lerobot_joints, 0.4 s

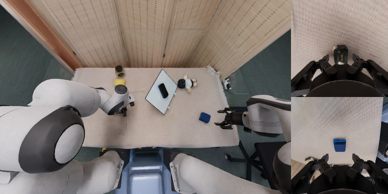R joints -30 2 -19 -147 38 130 -9, 313 -484 115, 22 45 -86, -90 43 0, 85. L joints 6 13 -11 -153 32 156 -16, 371 214 22, -9 19 -98, -90 -43 0, 85. Camera 149 7 854, 38 2 -93, 4 -100 -1
{"right_j1.pos": -30.4, "right_j2.pos": 2.3, "right_j3.pos": -18.8, "right_j4.pos": -147.3, "right_j5.pos": 38.1, "right_j6.pos": 129.6, "right_j7.pos": -8.5, "right_grip.pos": 100, "left_j1.pos": 5.9, "left_j2.pos": 12.5, "left_j3.pos": -11.3, "left_j4.pos": -153.1, "left_j5.pos": 31.7, "left_j6.pos": 155.9, "left_j7.pos": -15.9, "left_grip.pos": 100}

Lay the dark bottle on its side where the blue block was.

{"right_j1.pos": -30.4, "right_j2.pos": 3.0, "right_j3.pos": -18.7, "right_j4.pos": -146.9, "right_j5.pos": 38.2, "right_j6.pos": 129.8, "right_j7.pos": -8.7, "right_grip.pos": 100, "left_j1.pos": 5.9, "left_j2.pos": 12.4, "left_j3.pos": -11.3, "left_j4.pos": -153.4, "left_j5.pos": 31.7, "left_j6.pos": 155.9, "left_j7.pos": -15.9, "left_grip.pos": 100}
